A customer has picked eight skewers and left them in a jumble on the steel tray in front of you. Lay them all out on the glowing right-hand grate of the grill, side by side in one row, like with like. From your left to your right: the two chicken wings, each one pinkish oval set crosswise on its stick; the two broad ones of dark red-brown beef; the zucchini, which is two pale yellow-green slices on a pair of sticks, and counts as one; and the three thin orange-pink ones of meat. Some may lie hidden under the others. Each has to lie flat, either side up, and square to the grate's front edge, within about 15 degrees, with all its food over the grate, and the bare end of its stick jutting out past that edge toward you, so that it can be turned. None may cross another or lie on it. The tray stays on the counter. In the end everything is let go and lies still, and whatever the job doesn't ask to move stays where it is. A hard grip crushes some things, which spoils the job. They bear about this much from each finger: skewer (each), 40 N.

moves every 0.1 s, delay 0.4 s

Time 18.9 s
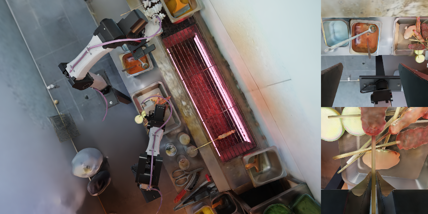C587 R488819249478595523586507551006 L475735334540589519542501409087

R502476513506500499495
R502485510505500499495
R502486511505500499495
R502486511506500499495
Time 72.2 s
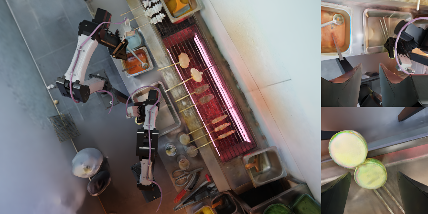C587 R469836260447583485482507598071 L456759329566574486538452421026

R502505493
R502505493
R502504494
R502503497
R502501498
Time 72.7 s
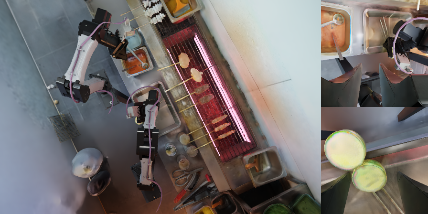C587 R469837260447583484482507598071 L456759329566574487538452421026

R502501499
R502500500
R502500501
hold
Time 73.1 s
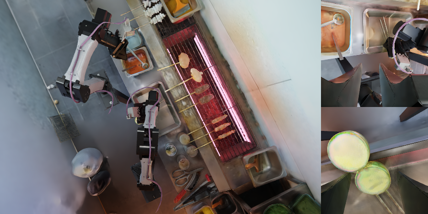C587 R469838259447583483482508598071 L456759329565574487538452421026

R500499501501500500490
R500499501501500500490
R500499500500500500485
R500499500500500500490
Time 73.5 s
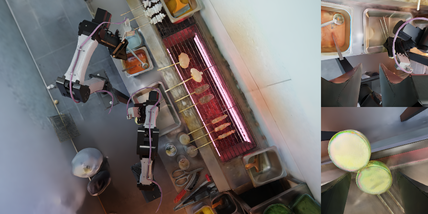C587 R469838258446583483482508598071 L456759329565574487538452421026

R500498500500500500460
R500498500500500500460
R500497500500500500460
R500496500500500500460
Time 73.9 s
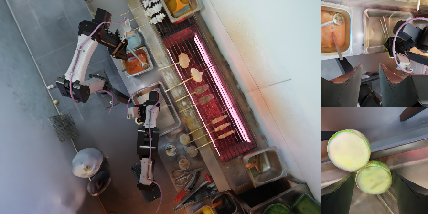C587 R469838259447583484482508598055 L456759329565574487538452421026

R500490500500500500460
R500483500
R499470501
R498458503
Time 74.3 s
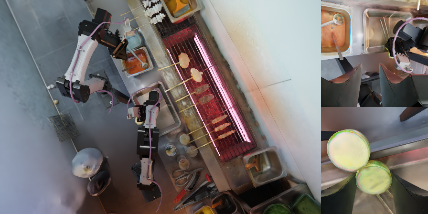C587 R469838259447583484482508598050 L456759329565574487538452421026

R497450509505501500490
R496449511506501500490
R496463510505501500490
R496476510504501500490
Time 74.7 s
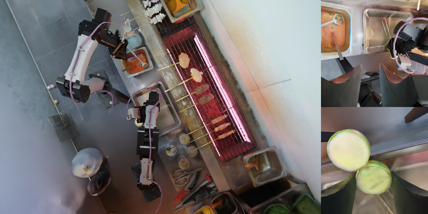C587 R469835255446582479482513597050 L456759329565574487538452421026

R496484510504501500490
R496485510504501500490
R496485510504501500490
R496485510504501500490
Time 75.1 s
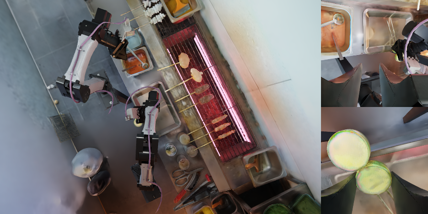C587 R469826256446582481482511598050 L456759329565574487538452421026

R497486510504501500490
R498489508503500500490
R498494504
R497499500
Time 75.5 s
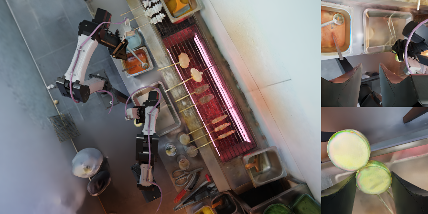C587 R469825256446582482483510598050 L456759329565574487538452421026

R498500499
R498500499
hold
hold
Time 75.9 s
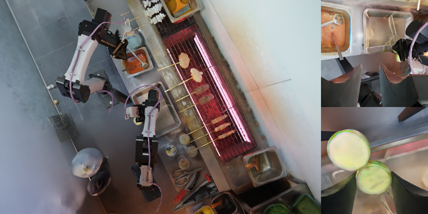C587 R469822258447583484483508598050 L456759329565574487538452421026

hold
R502495499500507500490
R504489499500514500490
R508479497499527500490
R511473492497536500490
R515470489495544501490
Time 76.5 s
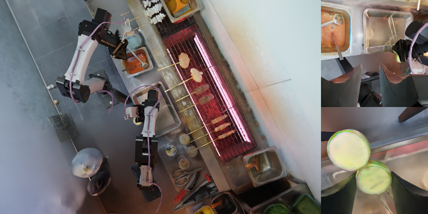C587 R469822259446583485484508598050 L456759329565574487538452421026

R517470487493549502490
R517471487492551503490
R517473485491552504490
R518475485490552503490
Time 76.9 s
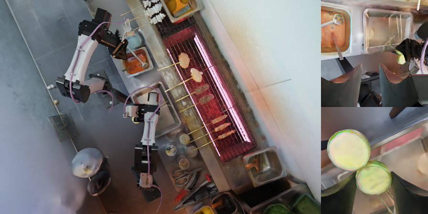C587 R470814260445584501506503600050 L456759329565574487538452421026

R521476486490552503490
R524478488491553502490
R528480489492554502490
R532482490492554502490
